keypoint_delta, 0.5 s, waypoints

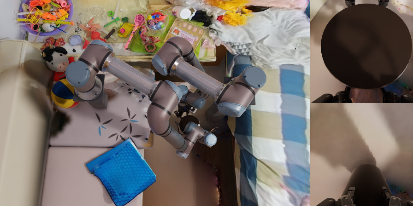R 215 1804 383, 13 92 -37, 90 5 44, 48. L 287 1799 237, -16 97 20, 89 5 45, 48. Camera 2004, 0 97 26, 100 0 0

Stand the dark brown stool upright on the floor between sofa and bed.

R503524497506498500498498496 L497526506503499504495498500
